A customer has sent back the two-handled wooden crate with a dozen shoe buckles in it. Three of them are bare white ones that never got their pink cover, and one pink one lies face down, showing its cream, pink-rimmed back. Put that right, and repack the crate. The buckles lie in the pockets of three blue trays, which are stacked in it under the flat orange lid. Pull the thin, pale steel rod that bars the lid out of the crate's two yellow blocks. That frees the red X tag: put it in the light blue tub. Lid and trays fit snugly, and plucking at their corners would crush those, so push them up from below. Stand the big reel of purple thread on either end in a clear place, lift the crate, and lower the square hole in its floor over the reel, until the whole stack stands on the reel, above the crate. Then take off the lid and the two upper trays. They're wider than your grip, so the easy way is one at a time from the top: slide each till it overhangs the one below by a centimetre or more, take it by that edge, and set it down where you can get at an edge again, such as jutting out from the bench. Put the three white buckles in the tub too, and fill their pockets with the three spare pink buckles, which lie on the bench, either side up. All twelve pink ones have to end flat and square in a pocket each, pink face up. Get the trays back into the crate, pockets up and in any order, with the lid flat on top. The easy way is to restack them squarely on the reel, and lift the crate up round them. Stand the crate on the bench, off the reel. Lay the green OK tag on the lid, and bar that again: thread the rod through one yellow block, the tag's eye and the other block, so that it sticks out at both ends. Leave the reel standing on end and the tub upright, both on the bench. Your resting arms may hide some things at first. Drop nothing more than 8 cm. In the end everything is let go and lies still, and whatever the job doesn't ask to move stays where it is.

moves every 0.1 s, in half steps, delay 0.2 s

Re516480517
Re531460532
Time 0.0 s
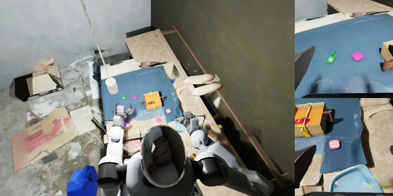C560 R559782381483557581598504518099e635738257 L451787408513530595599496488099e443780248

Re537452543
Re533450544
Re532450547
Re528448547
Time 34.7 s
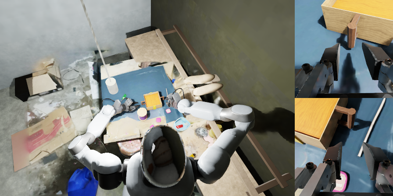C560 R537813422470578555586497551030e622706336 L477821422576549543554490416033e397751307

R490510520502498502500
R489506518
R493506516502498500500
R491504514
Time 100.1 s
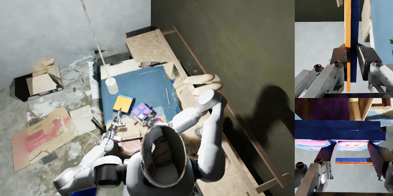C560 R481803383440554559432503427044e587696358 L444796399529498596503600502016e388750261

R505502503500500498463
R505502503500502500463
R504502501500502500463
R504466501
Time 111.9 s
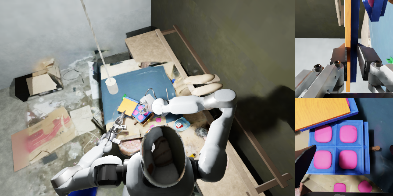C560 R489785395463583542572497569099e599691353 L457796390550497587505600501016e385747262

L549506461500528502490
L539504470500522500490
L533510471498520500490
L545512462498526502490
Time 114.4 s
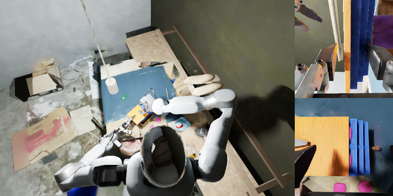C560 R489785395463583542572497569099e599691353 L473800383570496571504600501041e387750268

L499508496498502502460
L499504496498502500470
L500504498500500500474
L502504500500500500474
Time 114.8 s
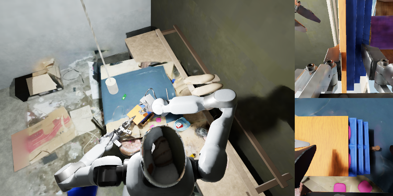C560 R489785395463583542572497569099e599691353 L473801382571497570504600500027e387750268

L500502500500500500474
L485488507498494500490
L469474517498486500490
L451478528500478500490
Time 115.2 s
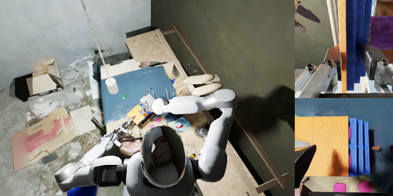C560 R489785395463583542572497569099e599691353 L471800384569498573504600499027e386749267

L444490536502476500490
L451500530500480500490
L449502533500478500490
L448502533500476500490
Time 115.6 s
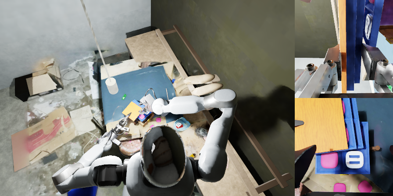C560 R489785395463583542572497569099e599691353 L461798390556497583504600501027e386748265

L451502530498478500490
L471502516498488502490
L478498513500490500490
L477498515500490500490
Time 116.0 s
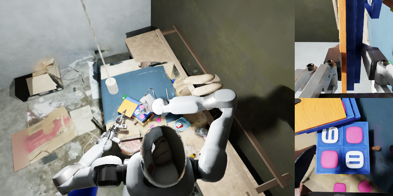C560 R489785395463583542572497569099e599691353 L454798395546498589503600501027e386749264

L477500515500490500490
L478500513500492500490
L482502510500492500490
L484502509500492500490e509508492
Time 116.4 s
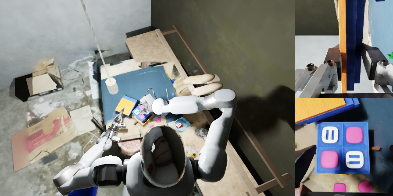C560 R489785395463583542572497569099e599691353 L449797398540497592503600501027e387750263

L486504509500494500490
L486502509500494500490
L484502509498494502490
L489500504
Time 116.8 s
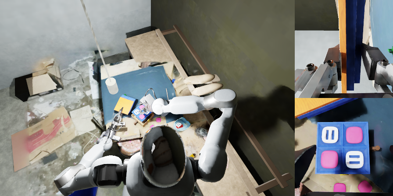C560 R489785395463583542572497569099e599691353 L447797400536497593504600502027e388751263

L496500501
hold
hold
hold
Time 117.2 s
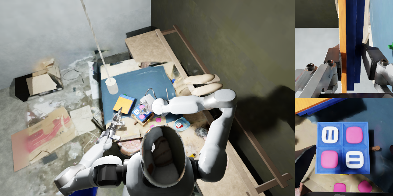C560 R489785395463583542572497569099e599691353 L446797401535498594503600501027e388751263

hold
R504510499500500500460
R508520500500498500460
R514528497498498500460
R516530499498500498474e496486501
R514530499500502498486e493482504
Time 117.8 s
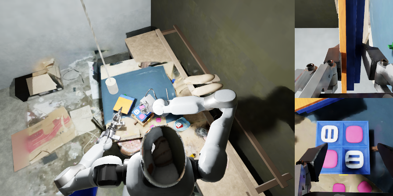C560 R490789395462583541571498570054e600691353 L446797401535498594503600501027e388751263

R515526501502500498494
R514526499
R512528500
R514538499
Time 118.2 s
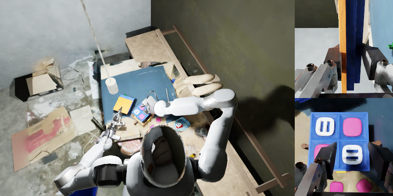C560 R492794395463583541571497570045e600691353 L446797401535498594503600501027e388751263

R516544499e498508500
R512552500e493514504
R506552501
R500534498
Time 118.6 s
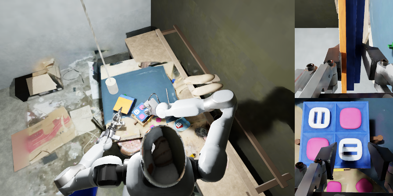C560 R495801395463583542572497570045e600693353 L446797401535498594503600501027e388751263

R502520498
R498510500
R498508500
R500506498
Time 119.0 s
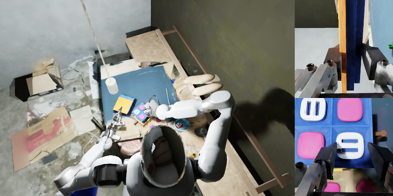C560 R495805395463583541572497570045e599696354 L446798401535498594503600501027e388751263

R500504500498500500460
R500504500498500500460
R500502500500500500464
R502502500500500500464
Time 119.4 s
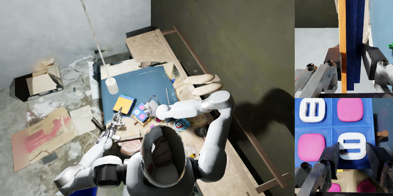C560 R495806395463583541571498570038e599696353 L446798401535498594503600501027e388751263

R502502498500500500464
R513470495
R522438489498500498490
R516446497
R500474502
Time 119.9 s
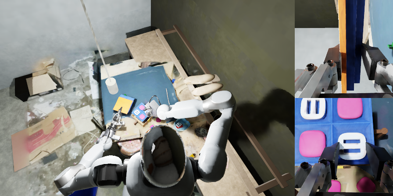C560 R498801394463584540572498570038e600694353 L446798401535498594503600501027e388751263

hold
hold
hold
R529502490
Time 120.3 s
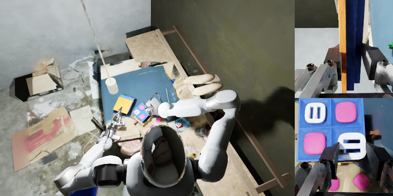C560 R498798394463584540571498570038e605690350 L446798401535498594503600501027e388751263

R557504478498500498490
R572508471495500497490
R543504481
R545504481
R556504476496498499490
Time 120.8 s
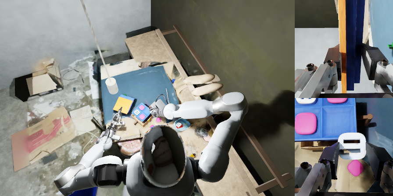C560 R509799390464585539572498570038e612689346 L446798401535498594503600501027e388751263

R572508471e547478460
R545504483
R545504481498500498490
R557504478
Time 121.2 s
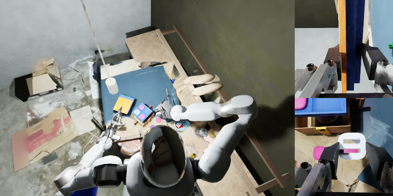C560 R520800386465586537571499570038e620687339 L446798401535498594503600501027e388751263

R573508475495500497490
R547506480
R545504483
R557504478498500498490e530480459
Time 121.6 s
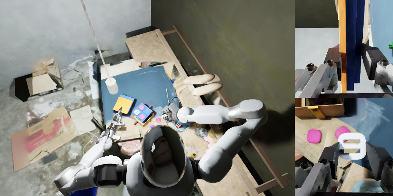C560 R531801382466587535571500570038e627684331 L446798401535498594503600501027e388751263

R572510471e535478450
R545502483
R547504480496500499490
R557504478
